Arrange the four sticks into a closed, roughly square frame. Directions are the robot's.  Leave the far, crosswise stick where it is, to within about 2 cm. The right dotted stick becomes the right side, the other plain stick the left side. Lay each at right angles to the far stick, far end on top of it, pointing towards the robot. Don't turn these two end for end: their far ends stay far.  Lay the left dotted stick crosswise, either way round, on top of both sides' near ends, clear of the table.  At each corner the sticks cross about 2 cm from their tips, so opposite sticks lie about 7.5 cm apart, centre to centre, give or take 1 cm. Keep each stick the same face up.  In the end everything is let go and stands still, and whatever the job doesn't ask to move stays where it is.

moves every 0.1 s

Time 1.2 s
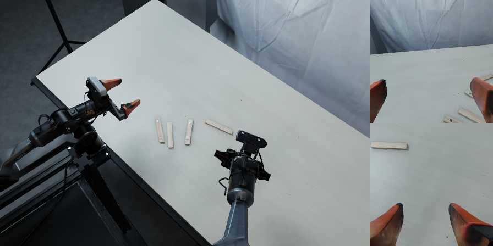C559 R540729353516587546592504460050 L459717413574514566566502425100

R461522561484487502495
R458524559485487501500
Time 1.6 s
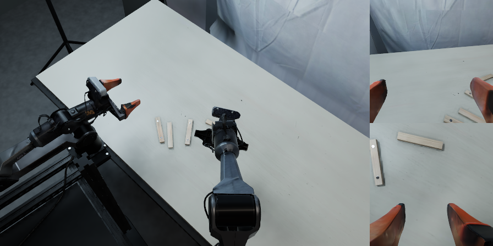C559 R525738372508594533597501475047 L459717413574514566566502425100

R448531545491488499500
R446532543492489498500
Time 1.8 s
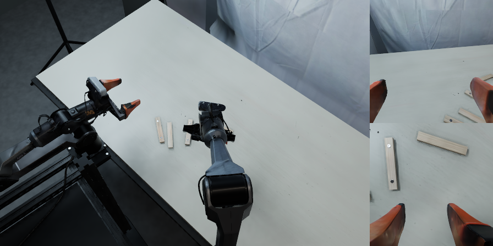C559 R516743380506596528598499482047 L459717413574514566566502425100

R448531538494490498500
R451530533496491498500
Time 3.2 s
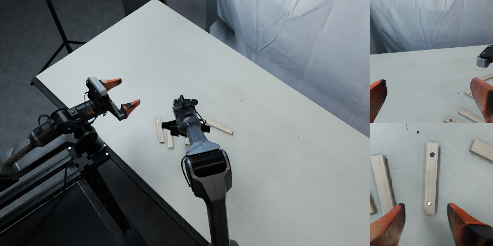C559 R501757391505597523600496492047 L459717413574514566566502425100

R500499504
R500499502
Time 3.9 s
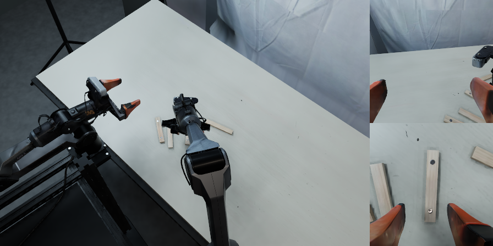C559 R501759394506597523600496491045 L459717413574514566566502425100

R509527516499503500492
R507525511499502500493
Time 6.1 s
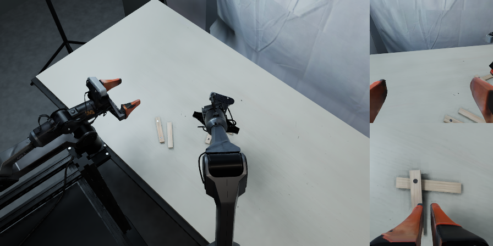C559 R530755397517592535591499459004 L459717413574514566566502425100

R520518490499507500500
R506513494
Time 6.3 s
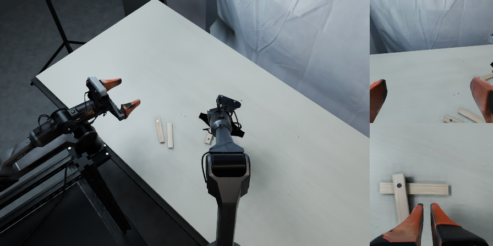C559 R533757396519592535589499455005 L459717413574514566566502425100

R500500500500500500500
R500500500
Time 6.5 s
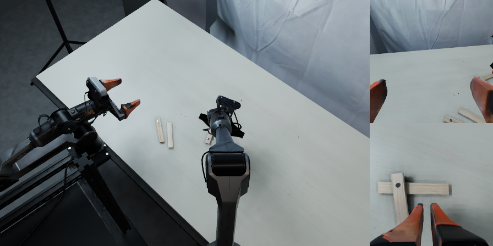C559 R533757396519592535589499455005 L459717413574514566566502425100

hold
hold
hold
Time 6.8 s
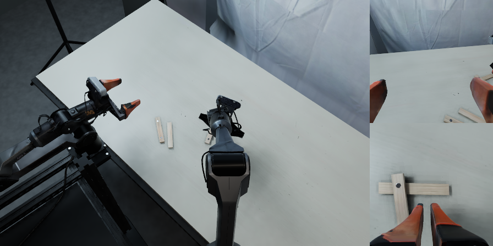C559 R533757396518592535589499455005 L459717413574514566566502425100

hold
R492495497498498500525
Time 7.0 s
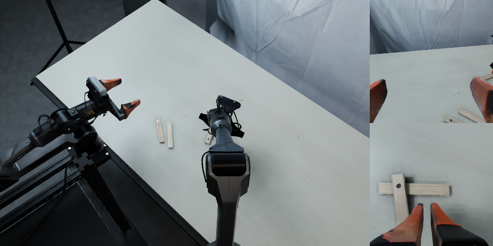C559 R533757396518592535589499455011 L459717413574514566566502425100

R485491495497496500525
R472485492494491500529
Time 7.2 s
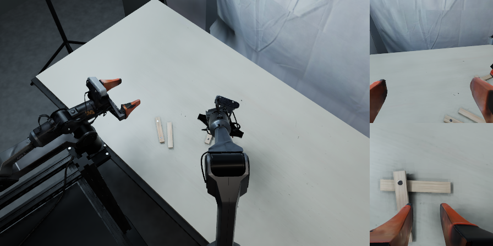C559 R531757396518592534590498457033 L459717413574514566566502425100

R461480491492488500517
R470491496494491501508
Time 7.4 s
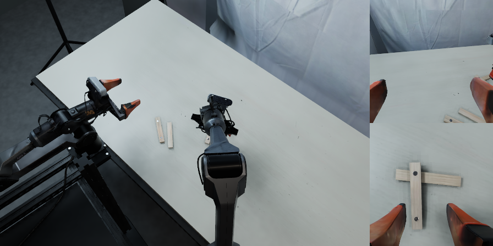C559 R525754395516593532593496464045 L459717413574514566566502425100

R485505501496495501500
R496508502
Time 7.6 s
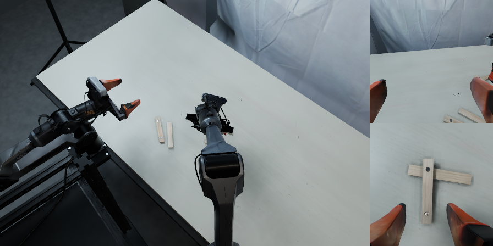C559 R522754395515594531594496467046 L459717413574514566566502425100

R501507500
R501503500
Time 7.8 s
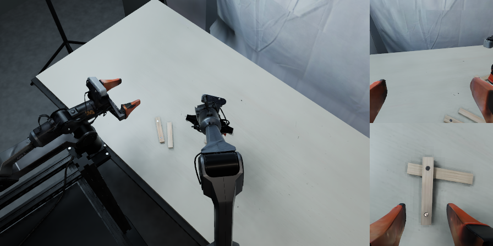C559 R522755395515594531594496467046 L459717413574514566566502425100

hold
hold
R502508504
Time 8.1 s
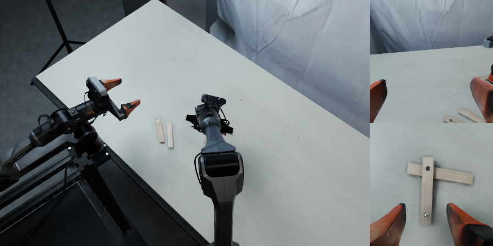C559 R522756395515594531594496467046 L459717413574514566566502425100

R504516508498502501500
R505524508498502501493
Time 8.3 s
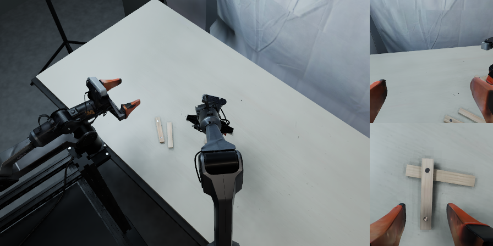C559 R523758396515594529594495467044 L459717413574514566566502425100

R504528507499502501493
R503525505500502501494
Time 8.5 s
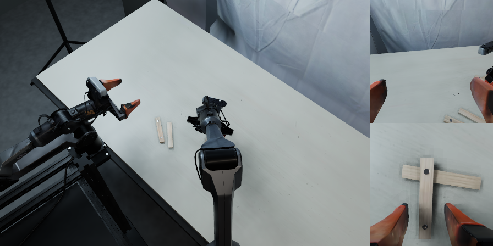C559 R523763397515595528594495467039 L459717413574514566566502425100

R502520504
R502513502
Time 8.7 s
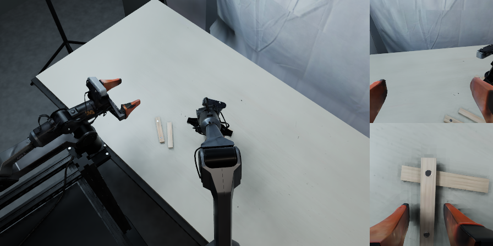C559 R523766398514595529594496466037 L459717413574514566566502425100

R502510500
R503507498
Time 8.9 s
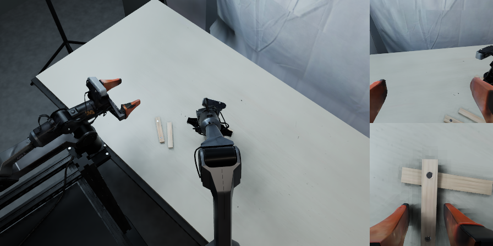C559 R523767399514595529594497466037 L459717413574514566566502425100

R503506497
R503505496498500499470
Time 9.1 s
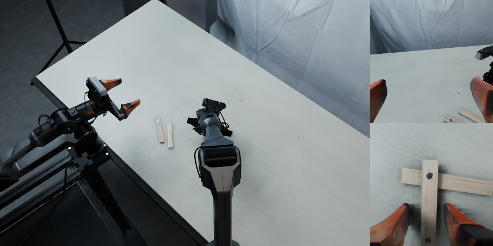C559 R523767399514594530594497466030 L459717413574514566566502425100

R503505496498500499470
R503504496499500499485
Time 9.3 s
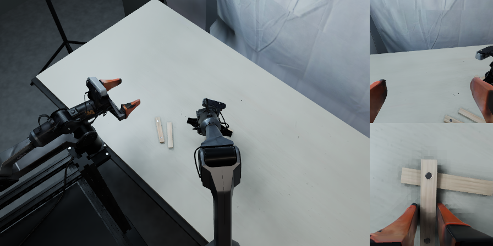C559 R523767399514594530594497466018 L459717413574514566566502425100

R503504496499501499490
R502504496498501499490
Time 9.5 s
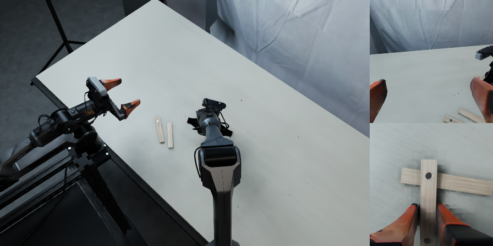C559 R523767399514594530594497466018 L459717413574514566566502425100

R502504496498501500490
R503491496
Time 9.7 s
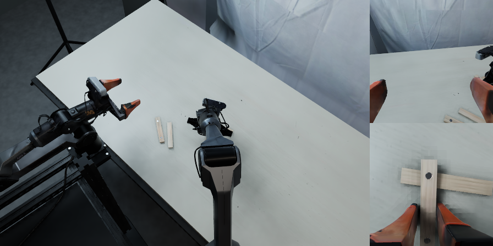C559 R523767399514594530594496466018 L459717413574514566566502425100

R504479496499501500490
R520465493504507500490
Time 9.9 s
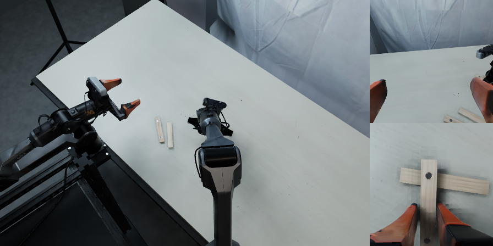C559 R524765398515594530594496465018 L459717413574514566566502425100

R535454492511513500490
R533476490508512500490
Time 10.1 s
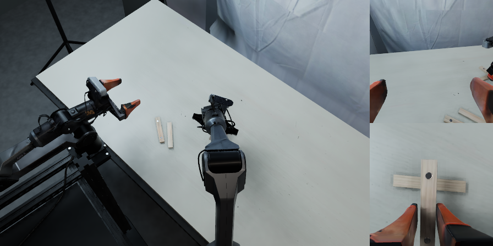C559 R529757397517593534591499459018 L459717413574514566566502425100

R524502490502509500490
R511511492499504500490
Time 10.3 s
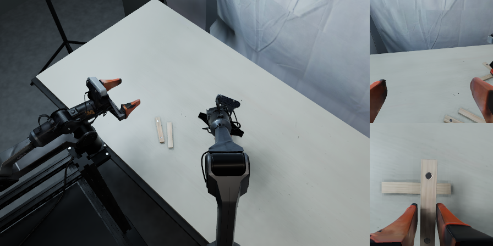C559 R533757397518592535589499455018 L459717413574514566566502425100

R504509494
R502505496
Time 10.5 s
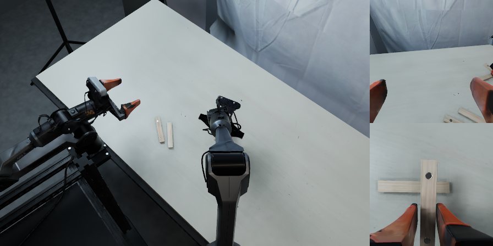C559 R533758396518592534589499454018 L459717413574514566566502425100

R502504497
R502504497
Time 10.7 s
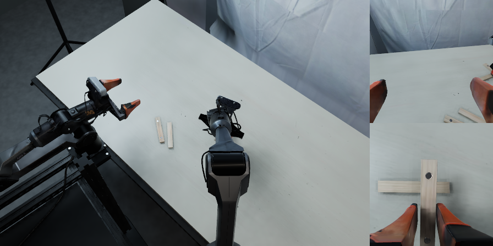C559 R533758396518592534589499454018 L459717413574514566566502425100

R502504497
R502504497
R502503497
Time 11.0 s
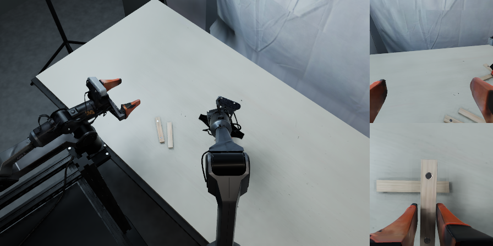C559 R533759396519592534589499454018 L459717413574514566566502425100

R502502498
hold
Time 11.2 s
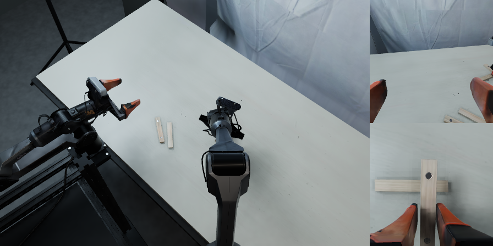C559 R534759395519592534589499454018 L459717413574514566566502425100

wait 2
R501509497498500500490
R502517494496500500490
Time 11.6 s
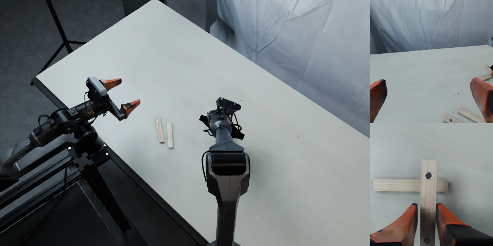C559 R534760395519593533589498454018 L459717413574514566566502425100

R502521492495500500490
R501520492495500500490
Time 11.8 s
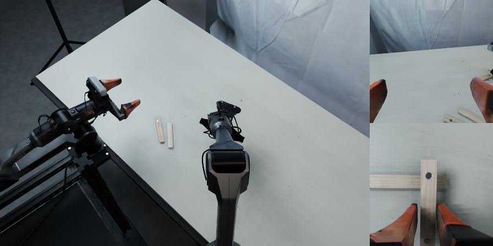C559 R534764393519594530589497454018 L459717413574514566566502425100

R500515495496500500490
R500510497
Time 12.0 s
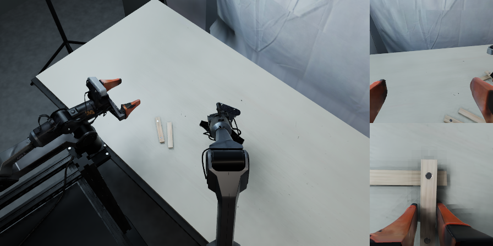C559 R534766392519594528589496454018 L459717413574514566566502425100

R500505499
hold
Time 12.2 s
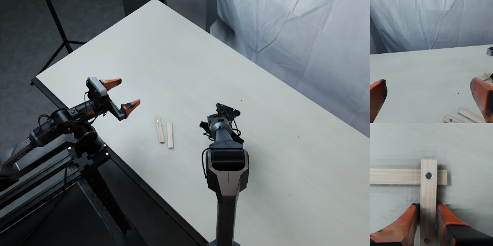C559 R534767392519594527589496454018 L459717413574514566566502425100

R500500500500500500516
R500500500499500500516
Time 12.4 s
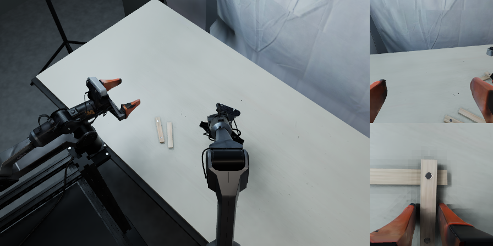C559 R534767392519594527589496454027 L459717413574514566566502425100

R500500500499500500511
hold
